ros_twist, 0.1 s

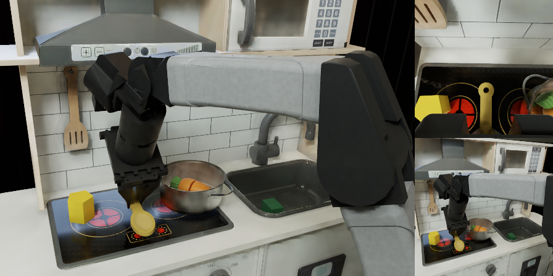R 426 202 35, 57 -1 -82, 0 -100 0, 13. Camera -120 346 378, 83 -41 -38, -43 -90 5

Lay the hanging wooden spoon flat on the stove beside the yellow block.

twist: {linear: {x: 0.001, y: -0.004, z: 0.001}, angular: {x: 0.00, y: 0.00, z: 0.00}}
gripper: {position: 0.000}
